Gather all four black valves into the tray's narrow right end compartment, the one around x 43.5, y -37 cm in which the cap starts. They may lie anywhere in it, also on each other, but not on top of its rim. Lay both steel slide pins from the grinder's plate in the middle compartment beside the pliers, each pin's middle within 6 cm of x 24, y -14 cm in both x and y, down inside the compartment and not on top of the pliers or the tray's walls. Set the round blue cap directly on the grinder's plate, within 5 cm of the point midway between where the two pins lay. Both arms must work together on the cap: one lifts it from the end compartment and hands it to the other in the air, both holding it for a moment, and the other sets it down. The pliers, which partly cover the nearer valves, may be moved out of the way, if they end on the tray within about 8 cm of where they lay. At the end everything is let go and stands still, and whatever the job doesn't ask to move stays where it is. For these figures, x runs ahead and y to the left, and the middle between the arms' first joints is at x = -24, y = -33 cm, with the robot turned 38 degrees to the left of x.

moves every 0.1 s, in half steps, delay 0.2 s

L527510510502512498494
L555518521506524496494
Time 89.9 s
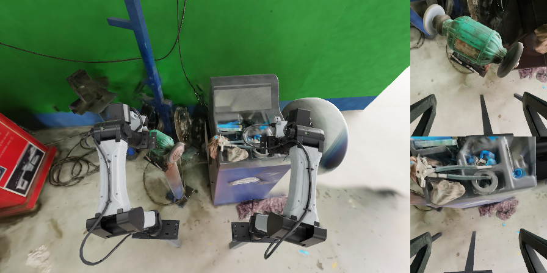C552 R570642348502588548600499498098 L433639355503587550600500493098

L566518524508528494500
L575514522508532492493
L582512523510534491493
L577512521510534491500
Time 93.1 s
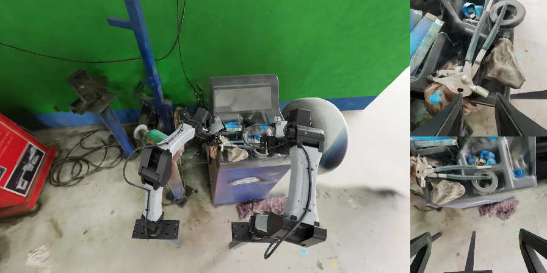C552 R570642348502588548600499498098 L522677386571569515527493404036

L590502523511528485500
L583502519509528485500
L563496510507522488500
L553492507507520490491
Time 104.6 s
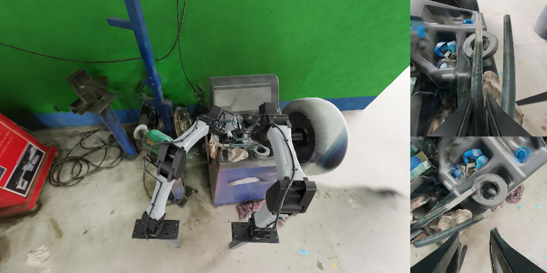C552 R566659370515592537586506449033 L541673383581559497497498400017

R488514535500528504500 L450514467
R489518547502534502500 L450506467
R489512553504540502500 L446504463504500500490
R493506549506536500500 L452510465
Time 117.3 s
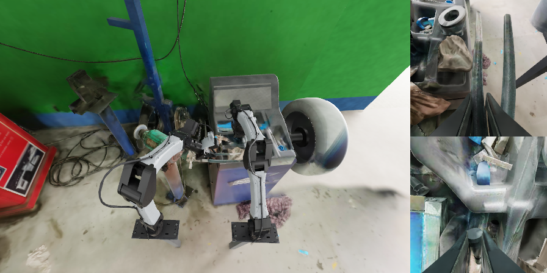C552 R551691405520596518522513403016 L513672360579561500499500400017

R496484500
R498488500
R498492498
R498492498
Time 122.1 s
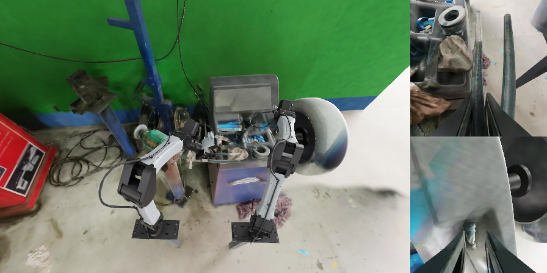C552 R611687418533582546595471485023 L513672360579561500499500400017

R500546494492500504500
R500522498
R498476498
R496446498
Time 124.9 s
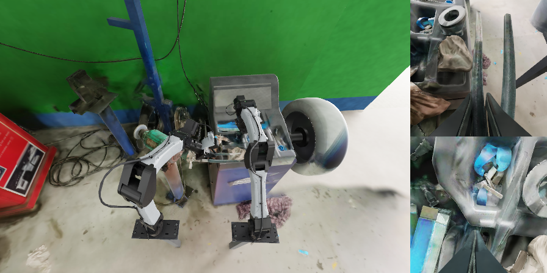C552 R557683405529594518534508406000 L513672360579561500499500400017

R468498498512528499500
R472502496508522498500
R476500495508516498500
R480502495506514496500
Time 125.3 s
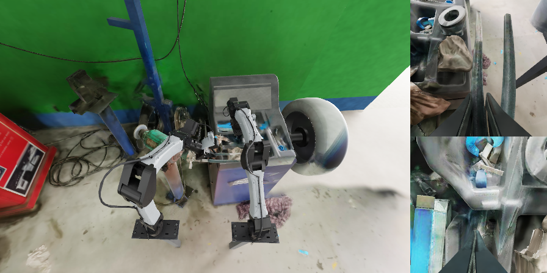C552 R551686404528594517521512403000 L513672360579561500499500400017

R482502493504512496500
R482498497506510496500
R482500495506510496500
R484500495504508496500
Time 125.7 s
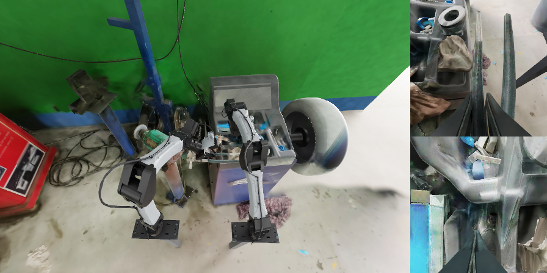C552 R547687404528595517513514402000 L513672360579561500499500400017

R488494497504506494500
R492488498506504494500
R494488498506504494500
R496490498504502494500
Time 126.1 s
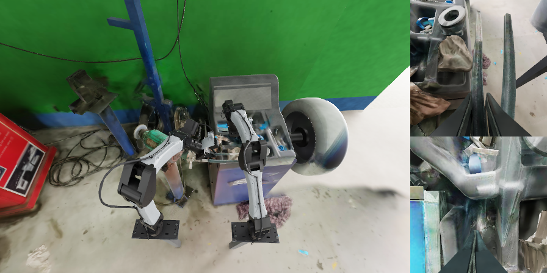C552 R546689403528595516510514401000 L513672360579561500499500400017

R496486500504502494500
R496486500506502494500
R496486502506502494500
R500486500504500496500
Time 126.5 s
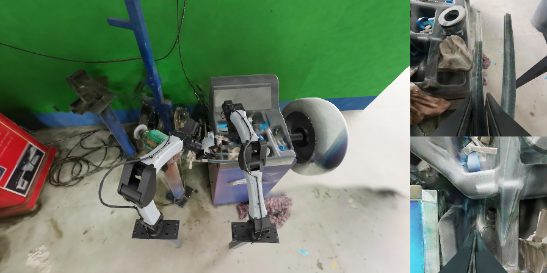C552 R545689403528595516509514401000 L513672360579561500499500400017

R504488502
R504488502
R504490502
R502490502
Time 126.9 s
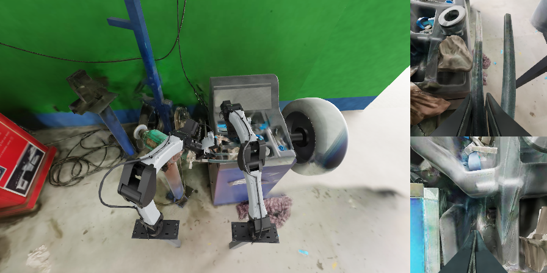C552 R545689403530594517510514402000 L513672360579561500499500400017

R502490500
R502490500
R502492500
R502492500
R502492500
R502492500
R500492500
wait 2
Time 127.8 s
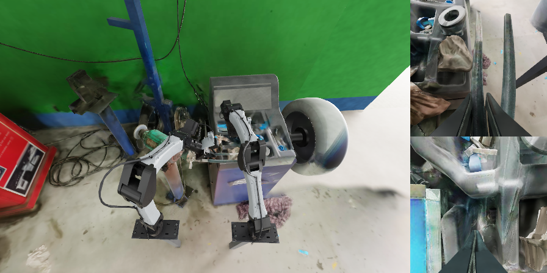C552 R545688403530594517510515402000 L513672360579561500499500400017

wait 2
R492520494487500509500
R483538489475500518500
R472560496473498526500
R470594496472498528500
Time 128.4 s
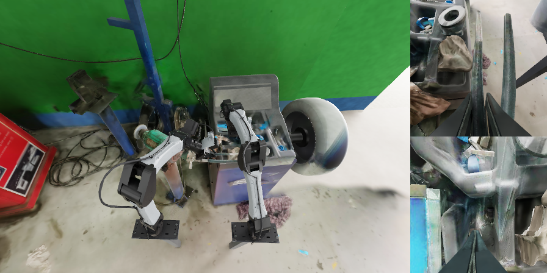C552 R545687402530594516510514401000 L513672360579561500499500400017

R465600490472498528500
R463586486474498528500
R461580482475498526500
R463582484475498522500
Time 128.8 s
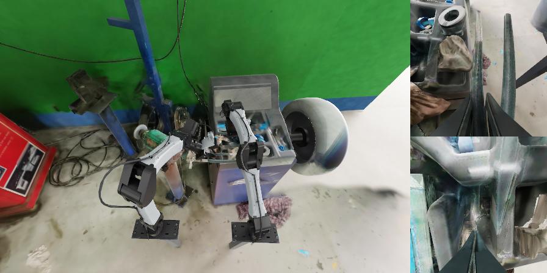C552 R541692401518598508509506401000 L513672360579561500499500400017

R471584480473498518500
R477586481473498516500
R483572485479500511500
R487562489483500509500
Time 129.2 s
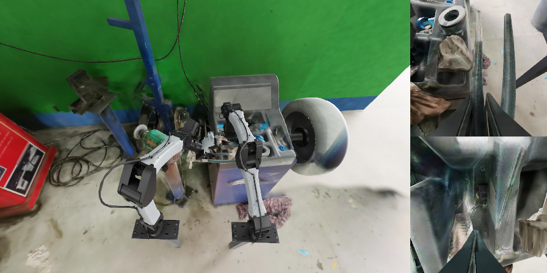C552 R536697400509600501510500400000 L513672360579561500499500400017

R494556492484500507500
R495562490482500507500
R498560492484500505500
R498558492484500505500
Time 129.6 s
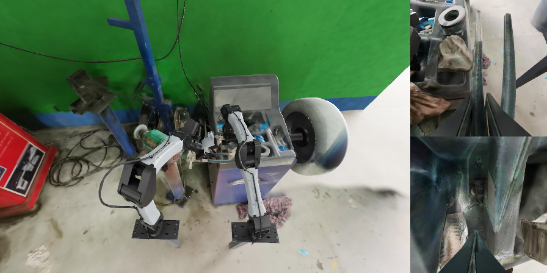C552 R535700399506600498510497401000 L513672360579561500499500400017

R498554492486500505500
R498558494486502505500
R498554492486502503500
R499554490486502503500
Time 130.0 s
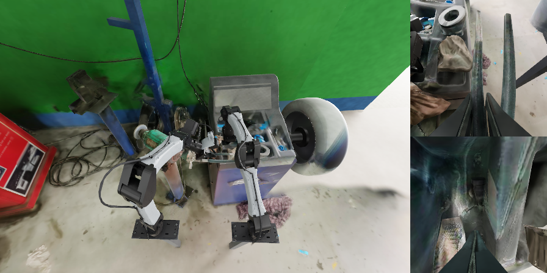C552 R535703398505600495510494401000 L513672360579561500499500400017

R498550494488502503500
R500546492488502503500
R500546492488502503500
R500546492488502503500
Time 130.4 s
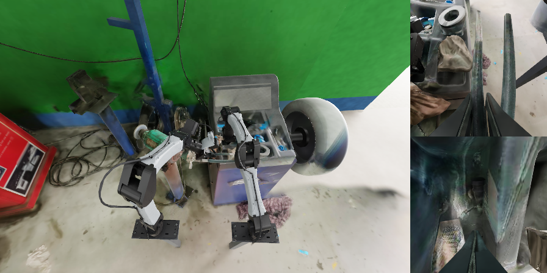C552 R535704398505600494510494401000 L513672360579561500499500400017

R498542492488500503500
R498528494492500502500
R498510502
hold
